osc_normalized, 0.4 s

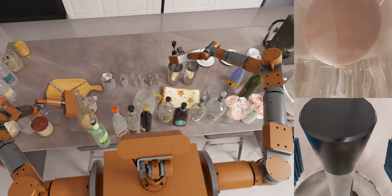R 750 -224 219, 64 33 -70, 37 -92 -9, 55. L 554 322 44, 13 -80 -58, 99 17 -1, 67. Camera -100 28 1202, 50 -5 -86, -9 -100 0

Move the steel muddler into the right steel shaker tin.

[0.007, 0.009, 0.005, 0.001, -0.001, -0.009, 0.15, 0.000, 0.000, 0.000, 0.000, 0.000, 0.000, -0.40]
